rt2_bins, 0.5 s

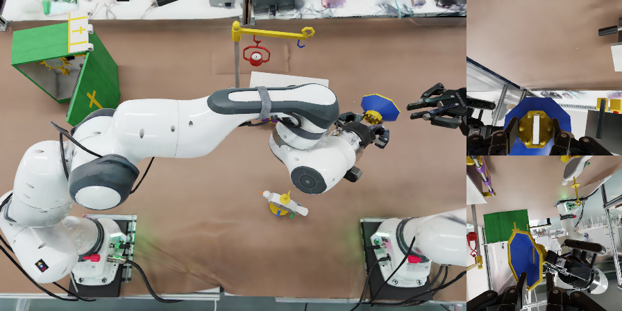R 309 -440 374, -10 97 -20, -99 -7 15, 24. L 298 -334 351, 59 -65 -48, 62 75 -24, 42. Camera -38 26 1051, 32 2 -95, 0 -100 -2

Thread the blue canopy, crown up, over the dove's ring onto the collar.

0 128 128 128 128 128 128 184 128 128 128 128 128 128 249
